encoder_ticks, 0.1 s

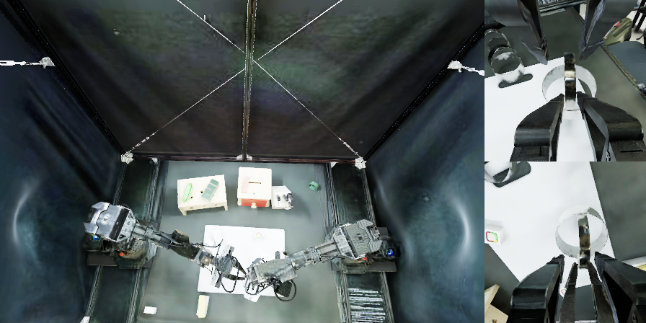R joints 18 16 -9 0 82 -140, -135 -45 165, 1 0 -100, -93 36 -1, 32. L joints -11 3 39 25 -20 -19, -126 -4 133, -32 -84 -44, -93 36 1, 11. Camera -210 16 1240, 46 -1 -89, 2 -100 2
2253,2227,1946,2043,2985,454,32,1919,2087,2496,2329,1820,1828,11

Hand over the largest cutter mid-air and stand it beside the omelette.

2233,2125,2095,2049,2938,575,42,1930,2064,2541,2380,1789,1799,0
